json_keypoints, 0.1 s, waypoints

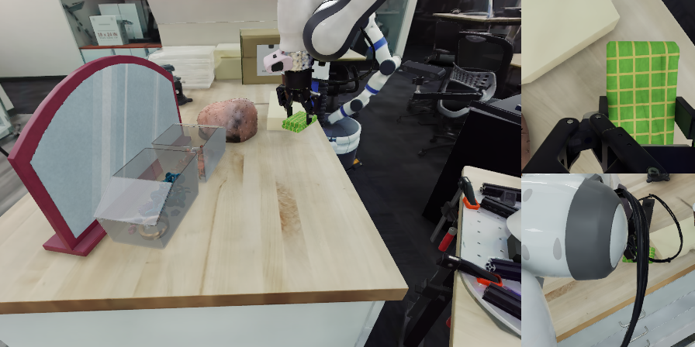R 609 -61 80, 0 -21 -98, -100 5 -1, 64. Camera 271 629 393, 48 -67 -56, -82 -57 -1
{"arm": {"points": [609.2, -36.1, 197.4, 651.1, -63.5, 80.7, 567.6, -59.0, 79.6]}}

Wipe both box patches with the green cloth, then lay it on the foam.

{"arm": {"points": [655.7, -88.8, 248.4, 674.5, -123.6, 133.0, 634.1, -107.2, 129.8]}}
